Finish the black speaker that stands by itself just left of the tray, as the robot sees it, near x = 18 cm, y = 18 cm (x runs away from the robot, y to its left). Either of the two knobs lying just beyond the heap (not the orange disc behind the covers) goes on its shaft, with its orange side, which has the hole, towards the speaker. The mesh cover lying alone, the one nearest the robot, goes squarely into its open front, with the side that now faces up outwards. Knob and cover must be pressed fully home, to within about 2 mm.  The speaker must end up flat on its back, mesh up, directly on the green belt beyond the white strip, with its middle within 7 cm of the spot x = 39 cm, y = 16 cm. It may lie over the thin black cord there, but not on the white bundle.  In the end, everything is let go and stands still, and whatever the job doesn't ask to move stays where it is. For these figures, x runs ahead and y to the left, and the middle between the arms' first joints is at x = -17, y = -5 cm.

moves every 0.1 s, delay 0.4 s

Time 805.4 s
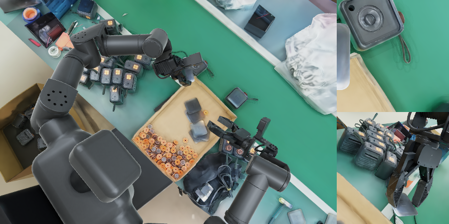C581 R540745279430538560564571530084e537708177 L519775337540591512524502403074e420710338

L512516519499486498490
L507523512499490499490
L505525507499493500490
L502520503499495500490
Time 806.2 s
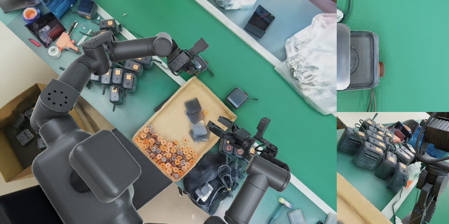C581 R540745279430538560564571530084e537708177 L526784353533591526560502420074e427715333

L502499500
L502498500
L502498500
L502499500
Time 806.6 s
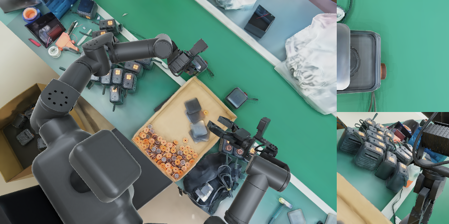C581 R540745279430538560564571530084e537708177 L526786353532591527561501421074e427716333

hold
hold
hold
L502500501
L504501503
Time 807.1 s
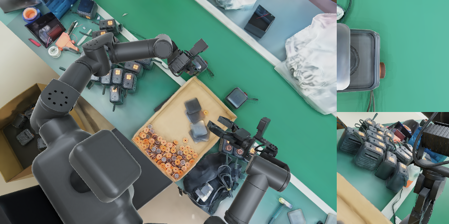C581 R540745279430538560564571530084e537708177 L527786353533591526562501421074e428716333

L505500504
L504500502
L504500502
L505501502
L505501503
L504501502
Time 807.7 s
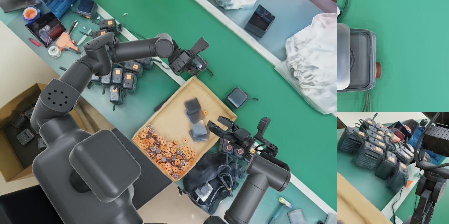C581 R540745279430538560564571530084e537708177 L528786354533591526562500422074e429715332

L504500503
L505500503
L505500503
L503501502
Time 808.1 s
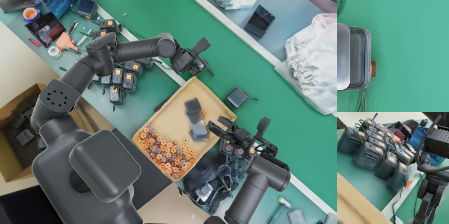C581 R540745279430538560564571530084e537708177 L530787355533591526562500422074e431715332

L504501502
L504501503
L505500503
L504500503
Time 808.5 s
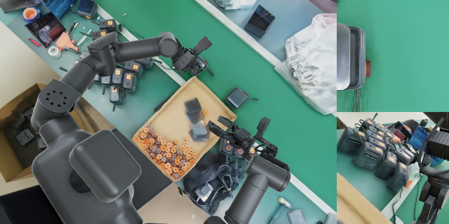C581 R540745279430538560564571530084e537708177 L532787356533591526562500422074e433714332

L503502501
L503503501
L503504502
L503502502
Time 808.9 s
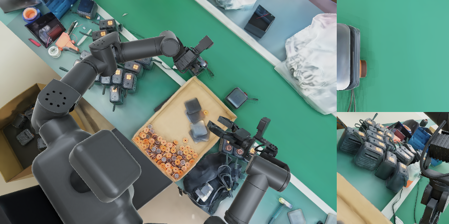C581 R540745279430538560564571530084e537708177 L533788357533591526562500422073e435713332

L501503501
L501504500
L500506500
L500505500
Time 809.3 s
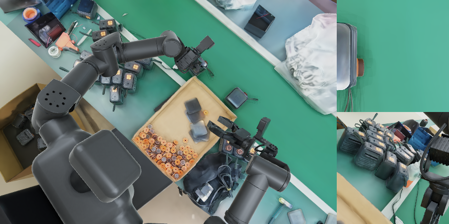C581 R540745279430538560564571530084e537708177 L534789358533591526562500421073e436713331

L499505500
L499506500
L499505500
L499505499
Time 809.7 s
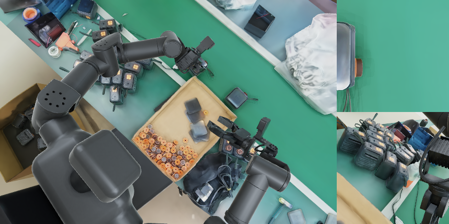C581 R540745279430538560564571530084e537708177 L535790358533591526562500421073e437713331

L499505498
L498506498
L497507497
L496507497
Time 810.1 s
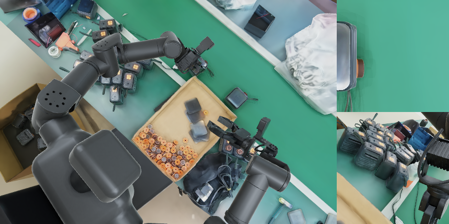C581 R540745279430538560564571530084e537708177 L535792358533591526562500421073e437713330

L496508497
L500500500500500500490
hold
hold
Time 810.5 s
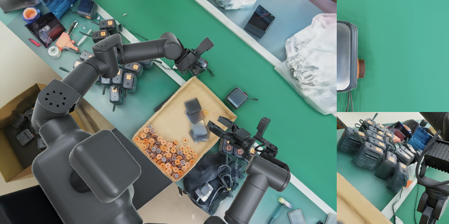C581 R540745279430538560564571530084e537708177 L534793358534590527562500422074e437714330

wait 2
L499501500500500500514
L499501500500500500513
L500501500500500500511
L500500500500500500505
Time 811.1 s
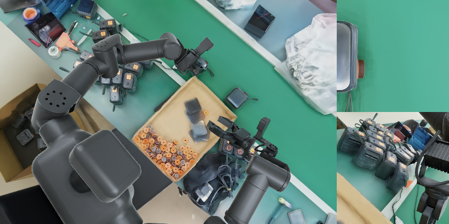C581 R540745279430538560564571530084e537708177 L535793358534590527562500422074e436714330

hold
hold
hold
hold
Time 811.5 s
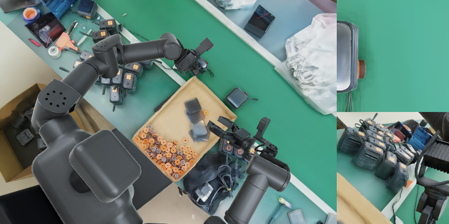C581 R540745279430538560564571530084e537708177 L534793358534590527562500422085e436714330

L500498501
L500495500
L500494501
L501494501
L500494501
L501493501
L501493502
L501494502
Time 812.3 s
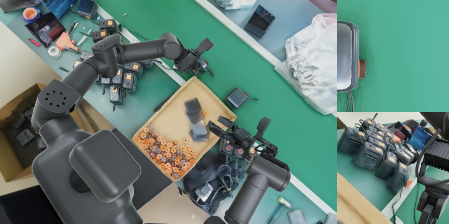C581 R540745279430538560564571530084e537708177 L534792357534590527562500422085e436714330

L500493501
L499493500
L499494499
L498497499
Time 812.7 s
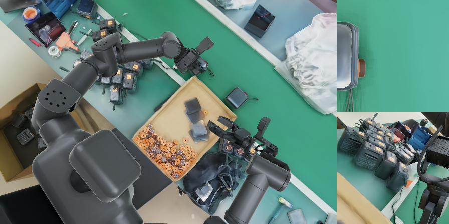C581 R540745279430538560564571530084e537708177 L534790357534590526562500422085e436713331

L498499499500500500460
L499500500500500500460
L500500500500500500464
L500500500500500500481
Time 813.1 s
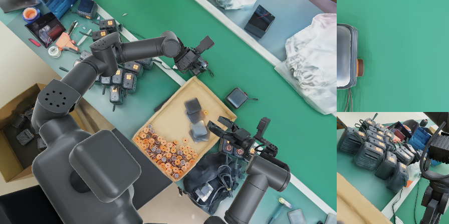C581 R540745279430538560564571530084e537708177 L534788357534590527562500422085e435713331

L500500500500500500493
hold
hold
hold
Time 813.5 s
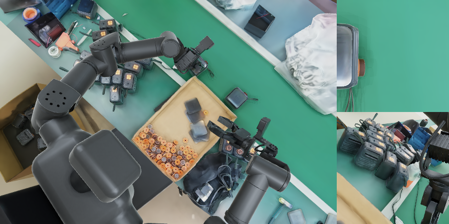C581 R540745279430538560564571530084e537708177 L534787357534590527562500422047e435713331

hold
L500502500
L500505500
L499506500
L500505499
L500505499
L500506498
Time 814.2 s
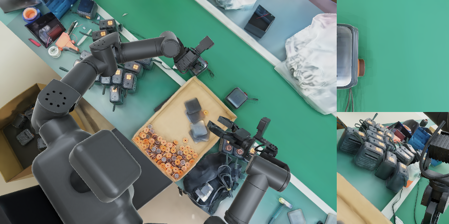C581 R540745279430538560564571530084e537708177 L534788357534590527562500422043e435713331

L500506498
L499506497
L499505497
L499504497
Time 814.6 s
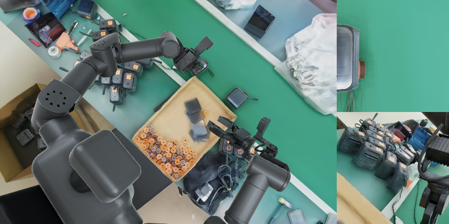C581 R540745279430538560564571530084e537708177 L534789358534590527562500422043e435714331

L499505497
L497506497
L497506497
L496508496
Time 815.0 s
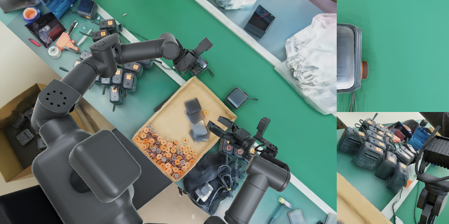C581 R540745279430538560564571530084e537708177 L533791357534590527562500422043e434714331

L495509495
L500500500500500500500
hold
hold
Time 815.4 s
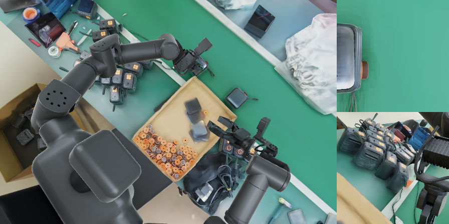C581 R540745279430538560564571530084e537708177 L533791357535590527562500422043e434715331

L499502499
L499502499
L499490499
L499479499
L498467498500500499540
L495461497501500498540
L494464495501500498540
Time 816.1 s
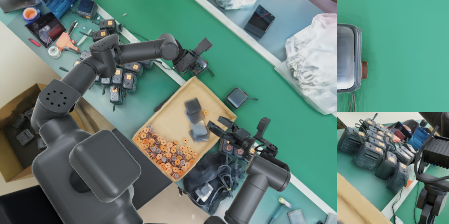C581 R540745279430538560564571530084e537708177 L533791357534590527562500422043e433715331

L493471494500500499526
L495477495500500499514
L496480498500500499506
L497487498
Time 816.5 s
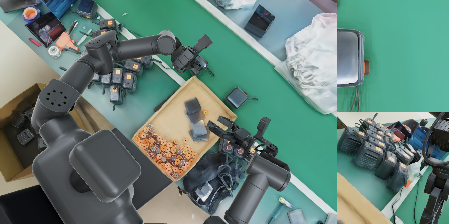C581 R540745279430538560564571530084e537708177 L531779355534590528562500422075e431713333

L498491500e498502499
L499495500
L501497499
L502498499
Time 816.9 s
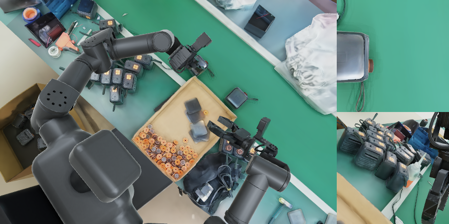C581 R540745279430538560564571530084e537708177 L528771353534590527562500422094e428713334

L502498500
L501498500
hold
hold
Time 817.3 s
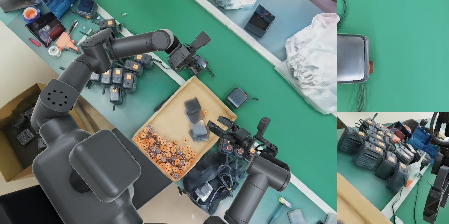C581 R540745279430538560564571530084e537708177 L528769353535590527562500422094e427713334

hold
hold
hold
hold
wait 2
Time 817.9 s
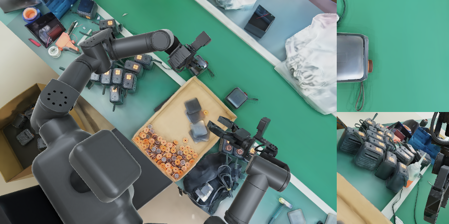C581 R540745279430538560564571530084e537708177 L528769353535590527562500422094e428713334

hold
hold
hold
hold
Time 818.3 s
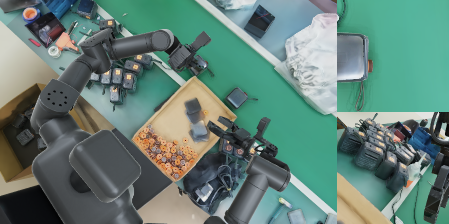C581 R540745279430538560564571530084e537708177 L528769353535590527562499422094e427713334

hold
hold
hold
hold
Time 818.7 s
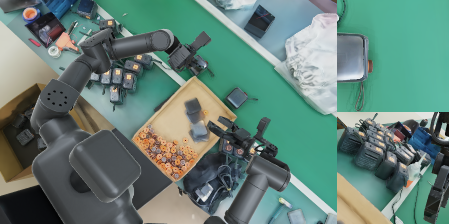C581 R540745279430538560564571530084e537708177 L528769353535590527562500422094e427713334

done
